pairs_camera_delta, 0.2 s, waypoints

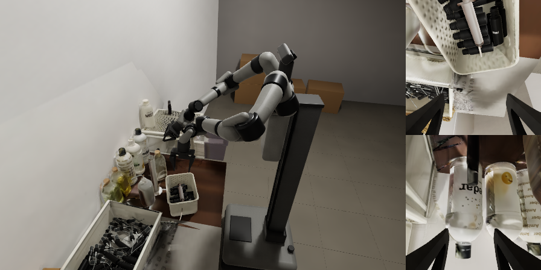R -213 13 1388, -72 56 42, -1 58 -81, 46. L -96 157 1118, -9 97 25, 99 10 -5, 64. Camera 982, 0 -83 -56

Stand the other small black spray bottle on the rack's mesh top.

R: position x=+3 y=+34 z=+13 rotation rx=-1.5 ry=+3.8 rz=+2.2 grip=-1 | L: grip=+1
